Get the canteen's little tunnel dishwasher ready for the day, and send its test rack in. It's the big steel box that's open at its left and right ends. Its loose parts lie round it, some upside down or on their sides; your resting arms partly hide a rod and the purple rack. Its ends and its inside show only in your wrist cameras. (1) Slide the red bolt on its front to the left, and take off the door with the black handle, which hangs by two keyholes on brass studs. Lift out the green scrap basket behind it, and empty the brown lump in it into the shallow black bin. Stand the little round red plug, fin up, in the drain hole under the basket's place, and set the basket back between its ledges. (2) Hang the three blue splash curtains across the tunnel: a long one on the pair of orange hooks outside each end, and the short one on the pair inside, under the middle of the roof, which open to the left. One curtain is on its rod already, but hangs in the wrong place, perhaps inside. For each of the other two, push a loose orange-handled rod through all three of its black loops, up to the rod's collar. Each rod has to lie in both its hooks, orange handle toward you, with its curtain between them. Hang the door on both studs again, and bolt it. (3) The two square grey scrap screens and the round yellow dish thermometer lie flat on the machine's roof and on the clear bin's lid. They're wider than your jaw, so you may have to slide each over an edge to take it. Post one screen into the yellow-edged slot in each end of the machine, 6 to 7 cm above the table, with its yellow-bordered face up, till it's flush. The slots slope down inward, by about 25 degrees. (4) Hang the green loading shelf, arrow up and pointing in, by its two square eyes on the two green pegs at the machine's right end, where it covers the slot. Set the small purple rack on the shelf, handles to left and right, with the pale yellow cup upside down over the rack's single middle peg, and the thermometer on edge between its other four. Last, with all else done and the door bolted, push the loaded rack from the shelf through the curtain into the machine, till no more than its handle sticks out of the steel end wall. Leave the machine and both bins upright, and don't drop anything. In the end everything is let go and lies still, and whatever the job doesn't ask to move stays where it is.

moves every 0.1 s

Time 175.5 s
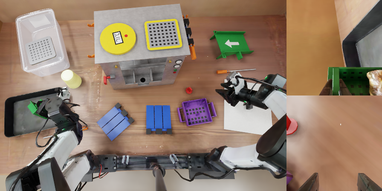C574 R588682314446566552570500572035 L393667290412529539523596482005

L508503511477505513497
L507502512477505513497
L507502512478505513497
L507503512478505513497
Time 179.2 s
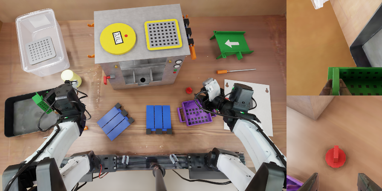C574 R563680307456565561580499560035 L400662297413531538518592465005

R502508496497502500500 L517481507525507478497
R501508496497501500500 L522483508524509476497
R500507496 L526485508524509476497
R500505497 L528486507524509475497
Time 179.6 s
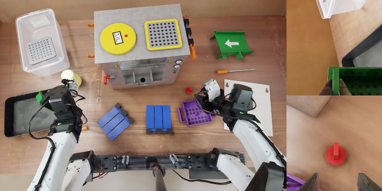C574 R564681307456566561581499559035 L405657297423540550535592481005

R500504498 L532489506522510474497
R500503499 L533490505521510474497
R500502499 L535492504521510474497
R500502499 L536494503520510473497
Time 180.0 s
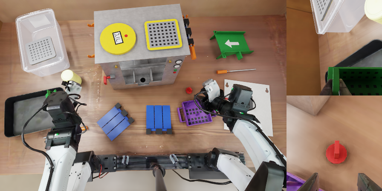C574 R564682306456567560581500559035 L413655296435544562551586492005

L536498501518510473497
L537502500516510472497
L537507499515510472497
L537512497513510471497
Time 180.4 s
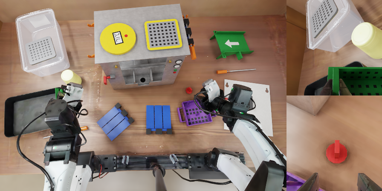C574 R564682306456567560581500559035 L423650295452542577570571505005

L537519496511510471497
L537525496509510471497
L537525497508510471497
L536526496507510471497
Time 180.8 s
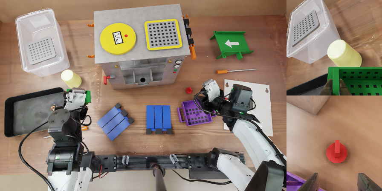C574 R564682306456567560581500559035 L432652295469540586586551508005

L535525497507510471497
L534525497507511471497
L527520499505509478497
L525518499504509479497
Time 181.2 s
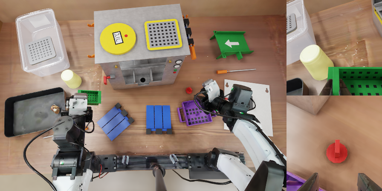C574 R564682306456567560581500559035 L440656294484536592595530505005

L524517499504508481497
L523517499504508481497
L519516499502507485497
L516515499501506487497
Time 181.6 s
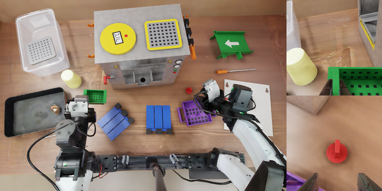C574 R564682306456567560581500559035 L444657295492531595598518502005

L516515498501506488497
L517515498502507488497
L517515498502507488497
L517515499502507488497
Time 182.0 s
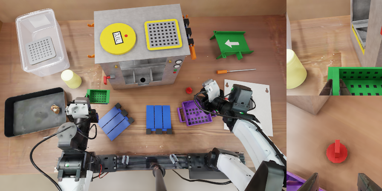C574 R564682306456567560581500559035 L447658295498526597600508500005

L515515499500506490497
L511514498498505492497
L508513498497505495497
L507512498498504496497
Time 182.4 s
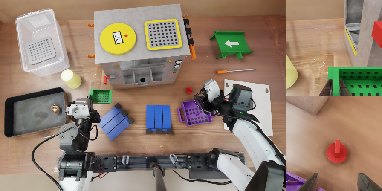C574 R564682306456567560581500559035 L449658295502524597600503497005

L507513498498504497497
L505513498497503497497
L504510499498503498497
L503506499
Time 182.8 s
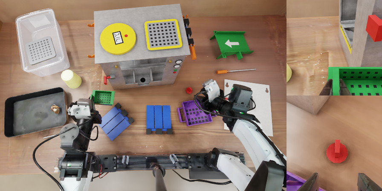C574 R564682306456567560581500559035 L451660295506525597600501494005

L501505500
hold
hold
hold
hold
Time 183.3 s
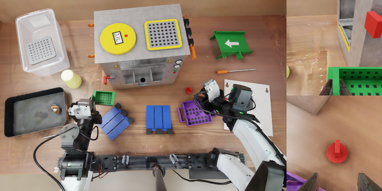C574 R563682306456567560581500559036 L451661294507526596600500493005

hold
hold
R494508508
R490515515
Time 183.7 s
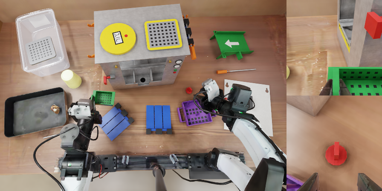C574 R563683308455566560580499560036 L451661295507525596600500493005

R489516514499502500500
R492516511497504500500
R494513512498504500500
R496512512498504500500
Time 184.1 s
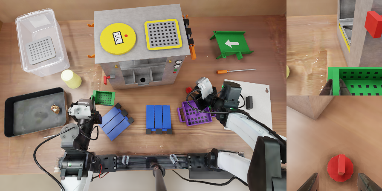C574 R559689311455567559580500561036 L451661295507526596600500493005

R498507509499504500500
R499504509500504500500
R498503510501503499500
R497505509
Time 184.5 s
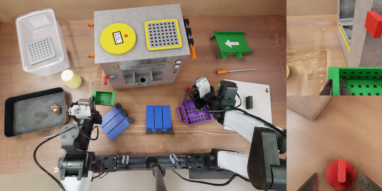C574 R558691313455567559580501560036 L451661295507526596600500493005

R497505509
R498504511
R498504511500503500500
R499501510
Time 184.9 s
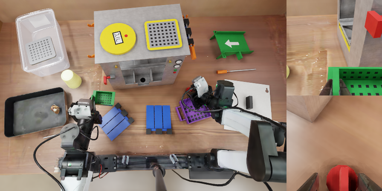C574 R556693314455566560580501560036 L451661295507526596600500493005

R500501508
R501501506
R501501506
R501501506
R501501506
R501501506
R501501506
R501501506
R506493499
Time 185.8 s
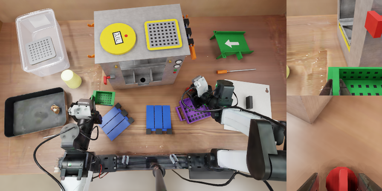C574 R556693314455566560580502559036 L451661295507526596600500493005

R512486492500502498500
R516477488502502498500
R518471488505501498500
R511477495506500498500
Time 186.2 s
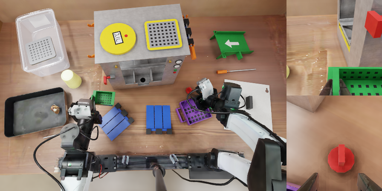C574 R561688309457569558582503557036 L451661295507526596600500493005

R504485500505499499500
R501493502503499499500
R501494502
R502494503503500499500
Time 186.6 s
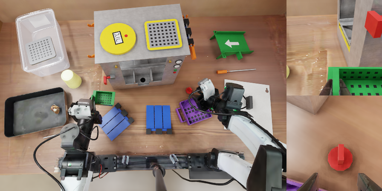C574 R561687309456568559581502558036 L451661295507526596600500493005

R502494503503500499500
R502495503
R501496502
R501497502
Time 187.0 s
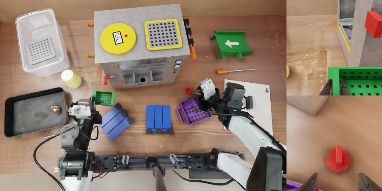C574 R561686309457567560581500558036 L451661295507526596600500493005

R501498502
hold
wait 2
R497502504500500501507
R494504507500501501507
